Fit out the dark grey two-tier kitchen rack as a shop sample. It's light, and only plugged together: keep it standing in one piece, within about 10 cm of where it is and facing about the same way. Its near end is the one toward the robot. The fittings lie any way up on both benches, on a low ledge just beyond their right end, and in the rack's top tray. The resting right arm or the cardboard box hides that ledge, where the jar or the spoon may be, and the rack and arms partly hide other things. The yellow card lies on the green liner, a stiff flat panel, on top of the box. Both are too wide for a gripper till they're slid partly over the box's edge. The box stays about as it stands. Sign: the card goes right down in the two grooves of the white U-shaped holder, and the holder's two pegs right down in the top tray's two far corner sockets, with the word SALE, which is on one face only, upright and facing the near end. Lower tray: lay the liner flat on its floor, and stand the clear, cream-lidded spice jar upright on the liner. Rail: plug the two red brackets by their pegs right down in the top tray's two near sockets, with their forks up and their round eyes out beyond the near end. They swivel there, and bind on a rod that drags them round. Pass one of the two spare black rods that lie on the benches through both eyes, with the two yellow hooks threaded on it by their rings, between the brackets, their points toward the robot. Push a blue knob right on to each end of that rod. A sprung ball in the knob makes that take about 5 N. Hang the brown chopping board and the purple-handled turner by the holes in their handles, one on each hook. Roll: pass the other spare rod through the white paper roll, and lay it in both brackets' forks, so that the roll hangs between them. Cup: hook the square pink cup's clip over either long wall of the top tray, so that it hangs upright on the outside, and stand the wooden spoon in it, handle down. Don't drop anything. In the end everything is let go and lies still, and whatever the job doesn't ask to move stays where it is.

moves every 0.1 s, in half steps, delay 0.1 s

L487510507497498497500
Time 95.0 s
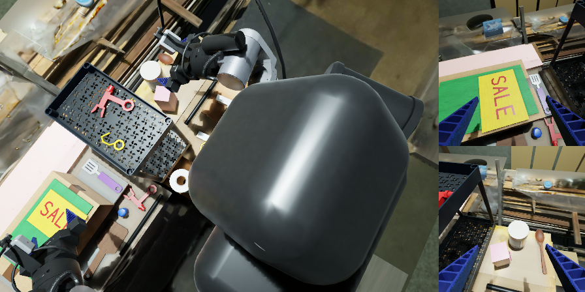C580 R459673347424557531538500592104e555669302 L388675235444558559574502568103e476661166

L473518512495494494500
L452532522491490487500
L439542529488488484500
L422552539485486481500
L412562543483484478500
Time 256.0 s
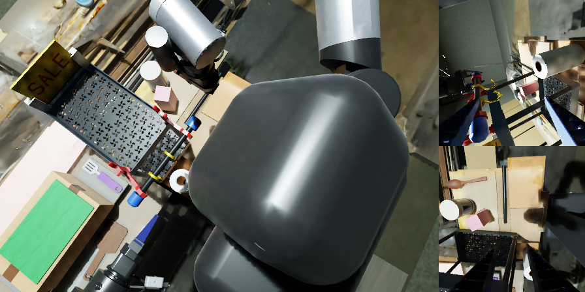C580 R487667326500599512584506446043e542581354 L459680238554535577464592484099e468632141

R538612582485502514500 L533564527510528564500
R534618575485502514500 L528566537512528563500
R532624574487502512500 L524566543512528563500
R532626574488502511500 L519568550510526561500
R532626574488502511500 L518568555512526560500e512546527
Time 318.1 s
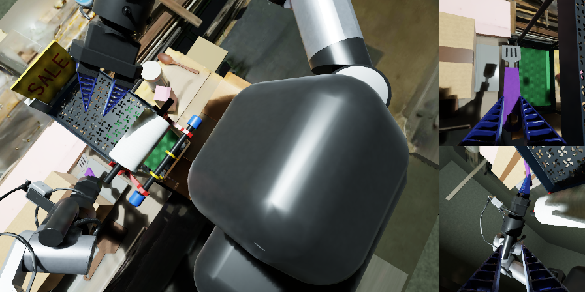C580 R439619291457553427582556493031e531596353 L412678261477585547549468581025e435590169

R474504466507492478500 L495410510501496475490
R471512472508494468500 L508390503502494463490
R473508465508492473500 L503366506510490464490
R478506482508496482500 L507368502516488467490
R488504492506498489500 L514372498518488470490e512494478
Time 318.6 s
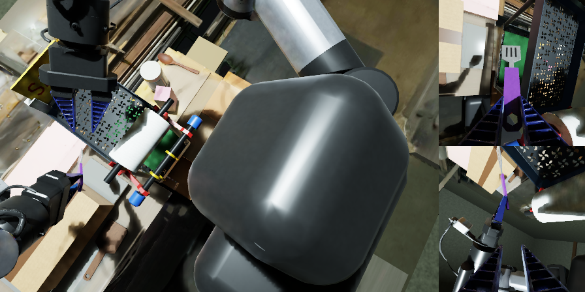C580 R433622282476566429593536502031e512591342 L416652262503587549533453582025e437584169

R493502495e481504482 L521376499520488468490e511496479
R497502503e492508494 L529398508518492472490
L532414514518496478490
L541446524515504486490
L543474531512508495490
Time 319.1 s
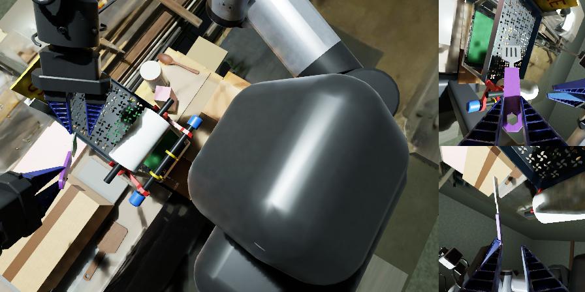C580 R432622282479568430594533503031e508591338 L423626264520576563514435574025e439582166

L541490530509510498490
L532496520506508497490
L515500508
L506500503
L501500501
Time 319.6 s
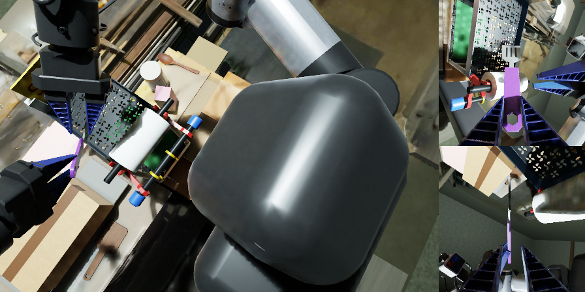C580 R432622282479568430595532503031e507591338 L430623269525571566516430570025e438582167

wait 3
R492514491500502497500
R484528482500504494500
R484534474
R488530475
R492526477
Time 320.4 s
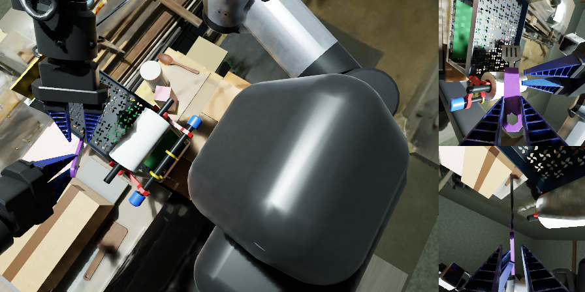C580 R429627278479568430595530502031e505593336 L430623270525571566517430570025e438582167

R494524479
R498514489501500499469
R500506497501500499469
R500502500500500500483
R500502500500500500495
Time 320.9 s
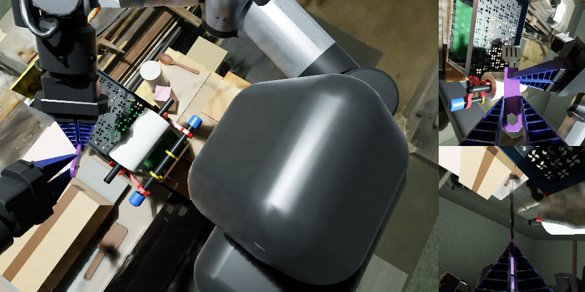C580 R428630275480569430595530502006e504594335 L430623270525571566517430570025e438582167

R500502500500500500495
R500500500500500500495
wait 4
L501500499500500500518
L501500499500500500518
L500500500500500500515
hold
hold
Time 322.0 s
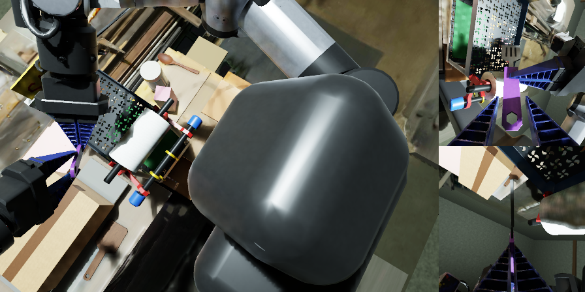C580 R428630275480569430596530502006e505595336 L430623270525571565517430570042e439582166

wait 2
R512494510494502503495 L495486486
R525488521488502508495 L488470473
R545480543481504512495 L480460461499498501500
R560472548474504516495 L478462455497496500500
R578468564469508520495 L476494462493492495519
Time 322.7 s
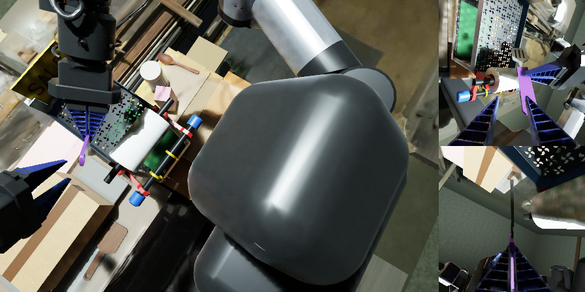C580 R435627280474559424593536496006e516598345 L428618263525572564516431571042e440581165

R589466570467508523495 L477528469489488494519
R595468576468510524495 L473570468481484488511
R595470576469510523495e638548528 L470594465475480485500
R600474579472512520495e637540513 L468612462471476483500
R601476581474514522495 L465616459471476483500
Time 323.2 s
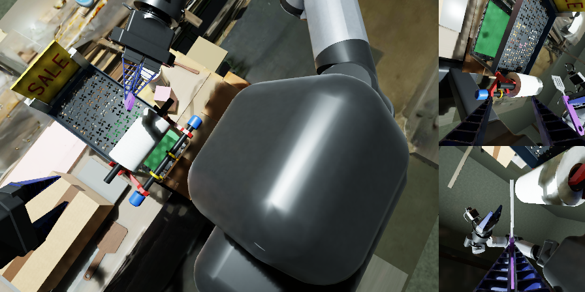C580 R457617299458528414582551476006e549608357 L421631255523579556501442581060e440583164

R603488582482518519495 L468620453471476483500
R604496581487520515495 L471620451471474483500
R592506573498520507495e612494471 L478620447469474485500e487542507
R577518565507520499495e592500467 L483618443471474486500e487546507
R552522547514520492495 L488614440472474488500
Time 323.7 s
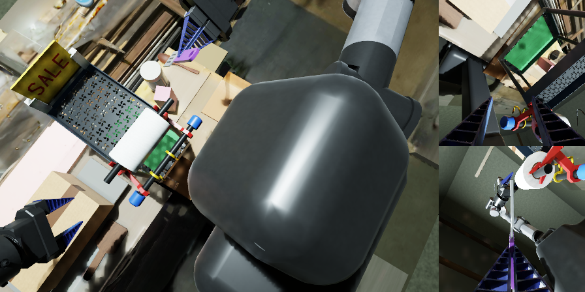C580 R482616319442512420569559458006e580608354 L414662242524589539474467591060e436590166

R531536531519520480495 L487616436471472489500
R524560502507518472495 L494616432471472489500
R525582480493518469495e547536468 L497614429472472490500
R526598460476516471495e547566462 L499612425475472493500
R525596450467516476495 L499610422475470496500
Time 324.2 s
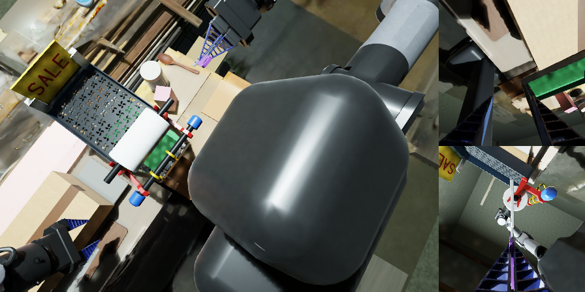C580 R490630322433528431572545448006e595607346 L411690226524594523450492586060e435599167

R526606443459516473495 L493610419476466500500
R527604440456516476495 L489606423477466505500e506546489
R525604439456514476495e525568453 L482600424480464508500e509546486
R522602439456514476495e521572448 L476592435485462511500
R518598440456516478495 L465572445489466515500
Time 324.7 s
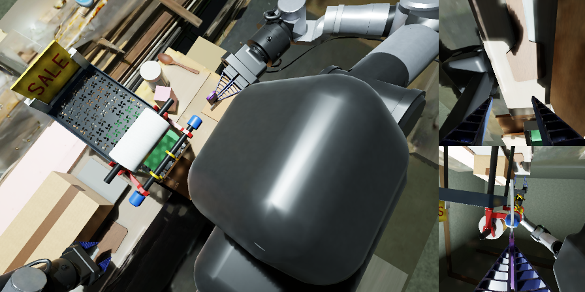C580 R496656307428518433569506428006e603622336 L407717207515598511426504567060e436609165

R520598439456516478495 L462556456492472515500
R503584429464512482495 L463536472497478514500
R483568420474508486495 L471526478498484510500
R454540403485504492495 L485514487498492507500
R435524388493502495495 L493508493
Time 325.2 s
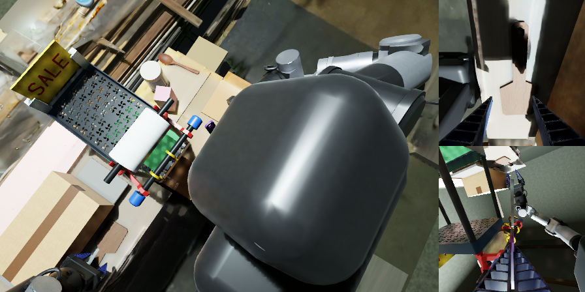C580 R495678289423510437559473424006e603638323 L398728199502600508413497550060e437613165

R424506382
R423502384
R431500398e450560470
R441500410e452552468
R452504436
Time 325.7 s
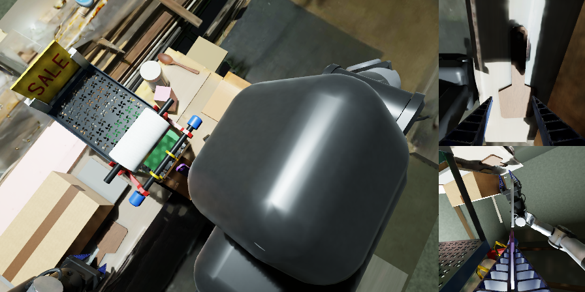C580 R477681262423510437558470424006e593653317 L398729198501600508413496549060e437614165

R461508455
R471514483
R477516502
R488510508
R496502504
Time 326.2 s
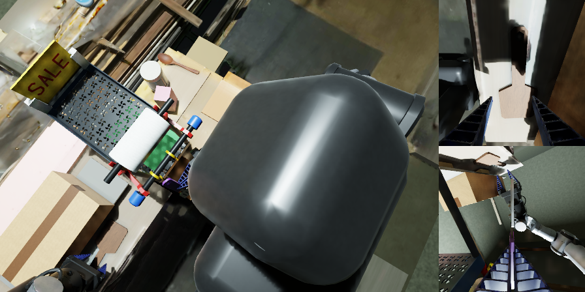C580 R469684255423509437558470424006e585659314 L398729198501600508413497549060e437614165

hold
hold
R496504498501506499495
R492510497503514497495
R497508494500510497495
R503502494
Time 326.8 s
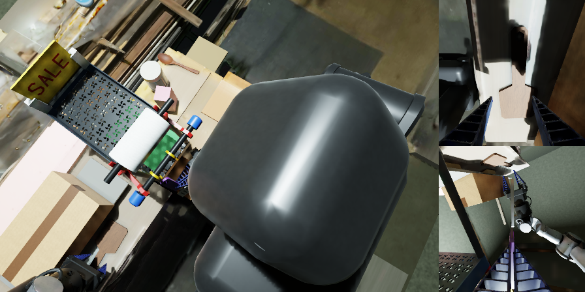C580 R467685256420511442553471421006e586659312 L398729198501600508413497549060e437614165

hold
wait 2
R497502503500496503495
R493504507501490504495
R487508512503494503495
R485512514
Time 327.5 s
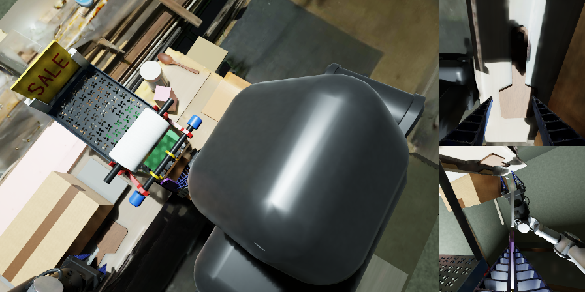C580 R467686256421510439556471423006e584660312 L398729198501600508413497549060e437614165

R487514512
R485512514
R487512512
R485510511
R490506507
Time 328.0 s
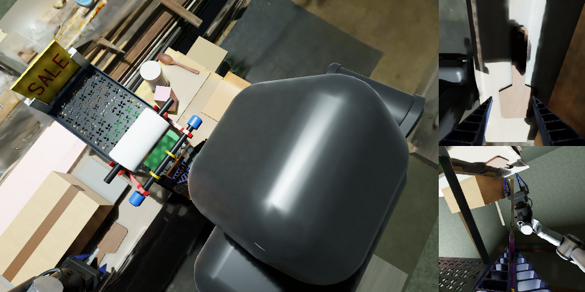C580 R464689258422510439557472423006e581662312 L398729198501600508413497549060e437614165

R497502503
hold
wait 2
R496500504502498509495
R491502508506494516495
R487506512509494519495
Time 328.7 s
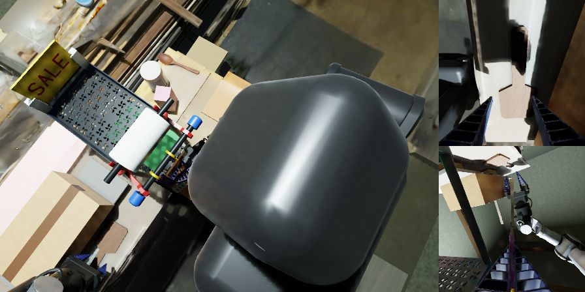C580 R463690259422508438559476423006e579663311 L398729198501600508413497549060e437614165

R487506512510492520495
R488506508509494516495
R490506509507496513495
R496502504503498506495
R496502504
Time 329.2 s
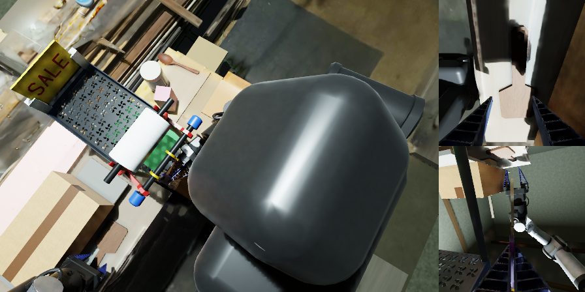C580 R461691261425501434566490425006e573665309 L398729198501600508413497549060e437614165

hold
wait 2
R500504500
R500508500
R500508500
R500506500
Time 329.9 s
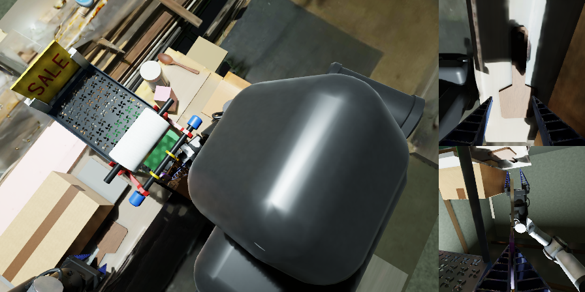C580 R460692261425502434566490425006e572666309 L398729198501600508413497549060e437614165

R500506500
R500506500
R499508501
R499510501
R500500500
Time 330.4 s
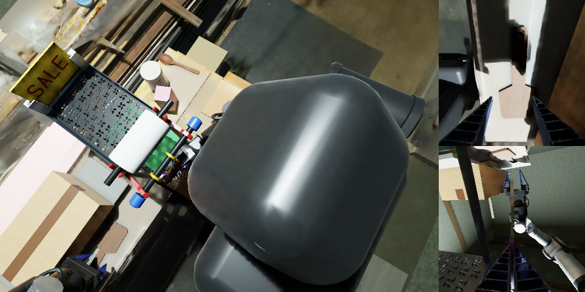C580 R460693261425501434566490426006e571666308 L398729198501600508413497549060e437614165

R500500500
hold
hold
hold
R501502499499498501526
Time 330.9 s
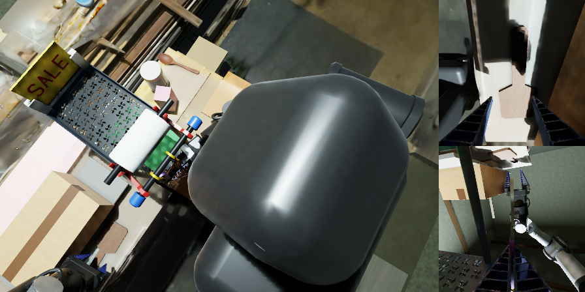C580 R460693261425501434566490425006e571666308 L398729198501600508413497549060e437614165

R501502499499498501526
R499500501500500500518
R497496500
hold
hold
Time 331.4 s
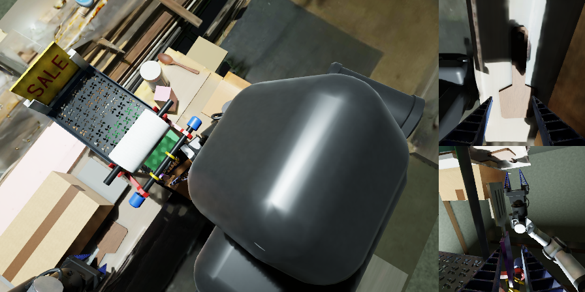C580 R460693261425501434566490426030e571666308 L398729198501600508413497549060e437614165

hold
R515500513
R530500527
R542500543
R546498547
R538500538
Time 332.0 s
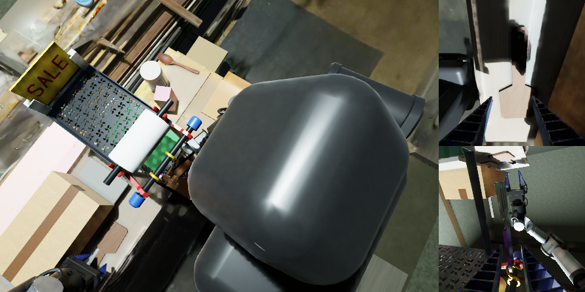C580 R467693266426501433567490426030e575664310 L398729198501600508413497549060e437614165

R526500528
R512498513
R503498506
hold
hold
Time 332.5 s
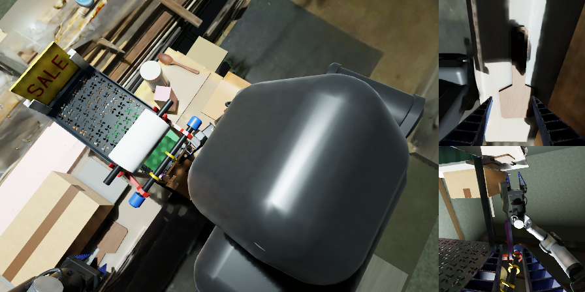C580 R471693271426501433566491426030e579662312 L398729198501600508413497549061e437614165

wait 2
L500506500
L499510501
L499510501
L497510503
L497510503
L499510501
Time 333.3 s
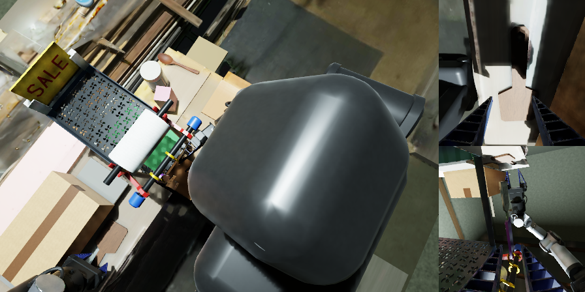C580 R471693271425501433566491426030e579662312 L398731199501600508413497549060e437616166

L497510500
L497510503
L497510503
L497510503
L496510504
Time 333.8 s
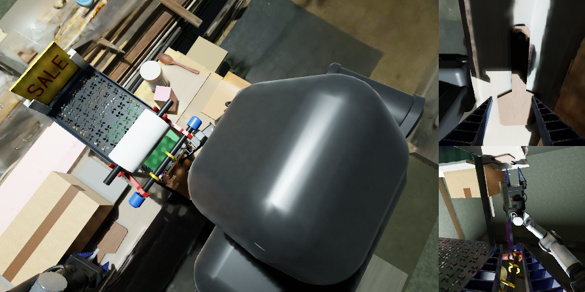C580 R471693271425501433566491426030e579662312 L398734199501600508413497549061e437618167

L496510504
L496510501
L496510501
L496508504
L496508504
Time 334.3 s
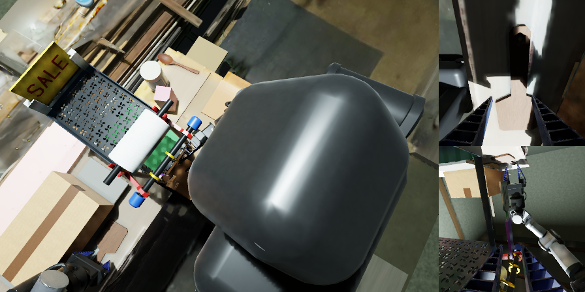C580 R471693271425501433566491426030e579662312 L397737199501600508413497549061e437620169

L497510503
L499506501
L499506501
L496510501
L499508501
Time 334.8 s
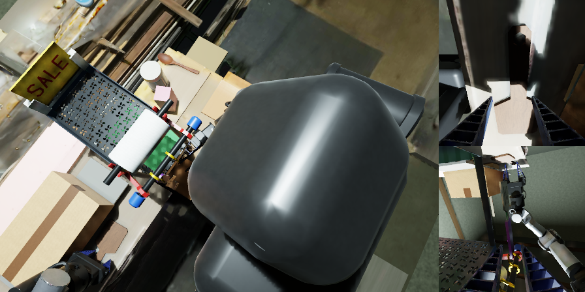C580 R471693271425501433566491426030e579662312 L397739199501600508413497550061e437622170

L499504501
L499504501
L499506501
L497506500
L496506501
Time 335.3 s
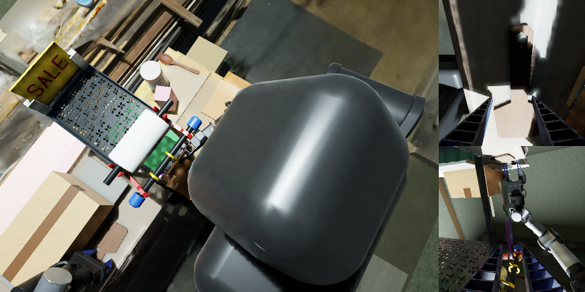C580 R471693271425501433566491426030e579662312 L397741199501600508413497549061e437624171

L497506503
L500500500
hold
L500498500
hold
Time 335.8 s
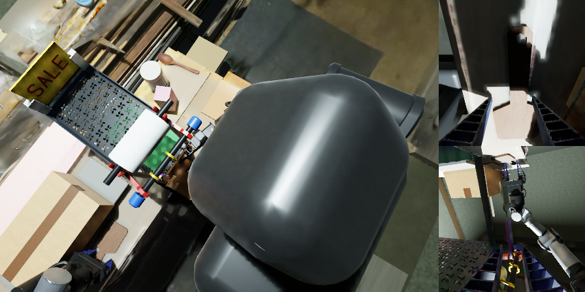C580 R471693271425501433566491426030e579662312 L397741199501600508413497549062e437624171

hold
L499496499
L499496499500500500460
L499498499500500500460
L499500501500500500460
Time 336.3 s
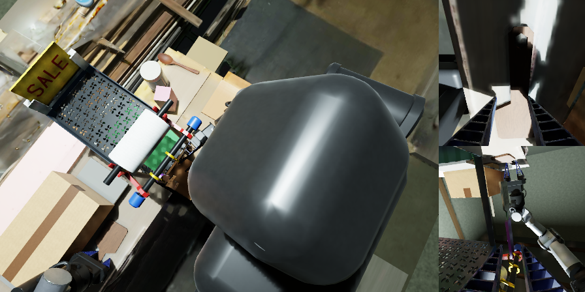C580 R471693271425501433566491426030e579662312 L397741199501600508413497549038e437624171

L499498501500500500471
L499498501500500500474
L499498501500500500474
L499500501500500500474
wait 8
R505498514500496492500 L499478501
R510496526501490483500 L500456500
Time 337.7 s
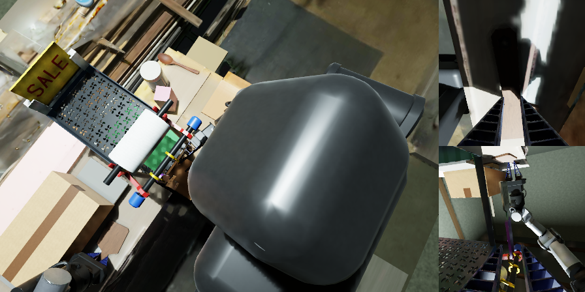C580 R471693271426502433566489426030e579661314 L397740199502600508413498549026e437623170

R515492543503482470500 L500428503
R520488555503478459500 L504416507503506500490
R521478573508476449500 L508394520507512499490
R522472577508474441500 L511378530510516499490
R514464583512480440500 L510364540511520500490
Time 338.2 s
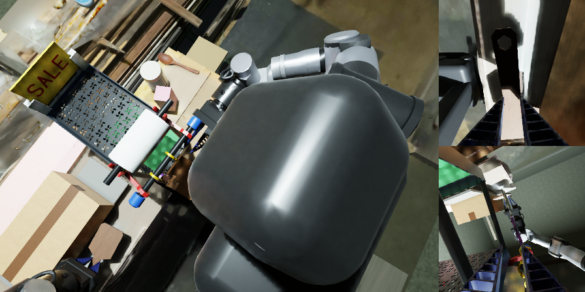C580 R476690286443527422568463437030e577646337 L399719200503600510415497553026e438608163

R509458581514486438500 L512362543511522500490
R491442573515502443500 L509362557513522502490
R473430571521514448500e461400544 L506366565513522502490e512464489
R461418558523522457500 L501372578513522502490e501478501
R451412553526530463500 L496378585513520502490
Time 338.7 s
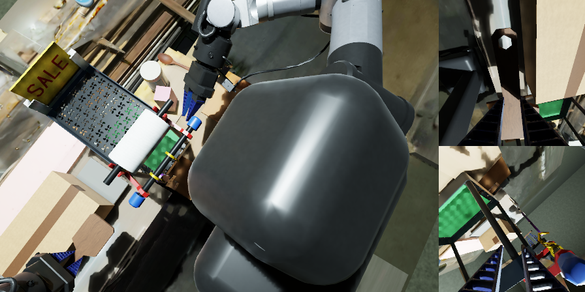C580 R475676307467561428539440430030e565618356 L401685213506598518426492567026e441594158

R450410549527532467500 L495384597514520503490
R450410546525530468500 L490388602514520506490
R446402539525532471500 L491396609514522506490
R442394532525534474500 L491400614517522506490
R445390518523532481500 L497412617518524508490
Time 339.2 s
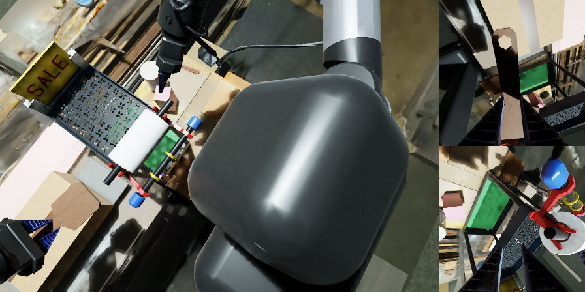C580 R462652319472584455495451413030e551598358 L400658238507596528441482578026e436591168

R447390511522532485500 L499418617519526509490
R456404505519528488500 L505434621524530511490e479512574
R463416504516522488500e425458469 L508444623526534511490e483518573
R472438504513516491500e440466471 L519464621528538512490
R475450499507514496500 L522476618531538515490
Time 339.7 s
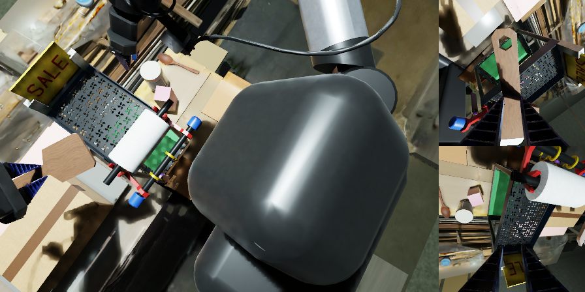C580 R451628322476594476467469411030e533585353 L402641269509589544467461586026e430593186

R487474504504508496500 L531482610535540520490
R493488501503504497500 L537484605537540520490
L543484594540542523490
Re507482496 L549484591541544524490
Re509482498 L553484584543546526490e500556524
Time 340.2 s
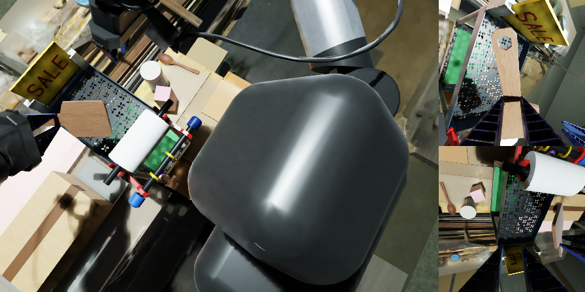C580 R448623321476595480461472412030e528581349 L411637296514573567510432572026e429601195

R501500504 L558484580546546526490e503562530
L555482574547544525490
L557482570546544526490
L550484566544540524490
L546484561542536522490
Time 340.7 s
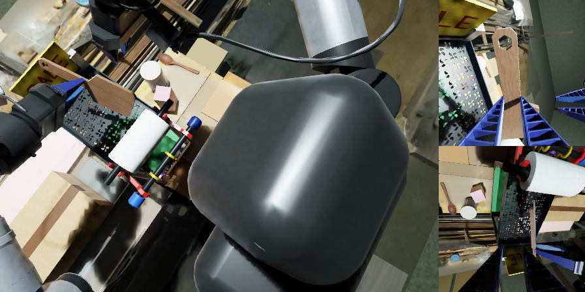C580 R449623322476595481461472412030e529579349 L426633316532547582553419526026e430614204

Re509486498 L535486550532528517490
Re509484498 L531488539526524514490
R501502504 L520488528519516509490
L513490520513510505490
L504492510506504503490
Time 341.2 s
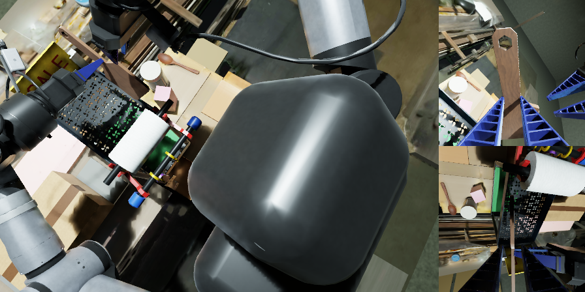C580 R449623322476595481461472412030e529577349 L434631327545532583566425493026e434619215

L501494504
L497496500
hold
hold
L500496500
